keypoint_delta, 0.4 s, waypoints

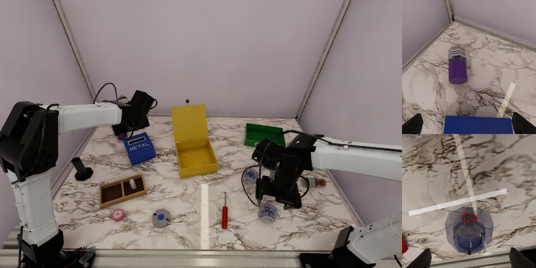R 241 558 319, -1 100 0, 97 1 -24, 81. L -298 491 639, -46 59 66, 84 4 54, 90. Camera 643, 1 65 76, 100 -2 0

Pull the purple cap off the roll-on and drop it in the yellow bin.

R500500500496500501504500499 L417540582535557452536567434
